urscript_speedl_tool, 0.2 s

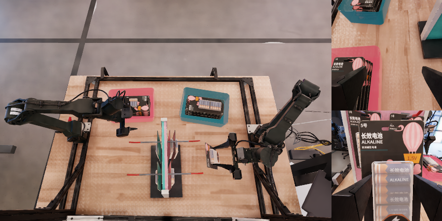R 187 810 174, -98 18 1, -1 -9 100, 56. L -160 882 366, 65 75 12, 4 13 -99, 79. Camera 1026, -1 91 42, 100 1 0

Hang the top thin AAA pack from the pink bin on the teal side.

speedl(in_tool([0.016, -0.034, -0.001, 0.03, 0.11, 0.02]), a=5) # right
rq_move(208) # right
speedl(in_tool([-0.025, -0.049, 0.009, -0.02, -0.19, -0.04]), a=5) # left
rq_move(1) # left
